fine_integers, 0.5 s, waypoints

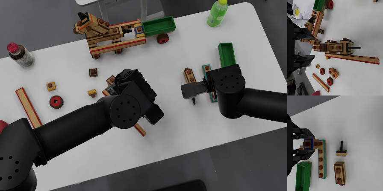R 448 -301 74, -1 -25 -97, 100 -7 1, 31. L 535 59 203, 43 24 -87, -49 87 0, 49. Camera 239 46 1045, 27 -7 -96, -25 -97 0
44778,-30064,7419,21564,20182,-2666,3114,53505,5856,20301,-6593,25513,1813,4905

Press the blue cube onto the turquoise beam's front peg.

44876,-29872,6310,21542,20248,-2606,0,53513,5837,20312,-6599,25602,1806,4954
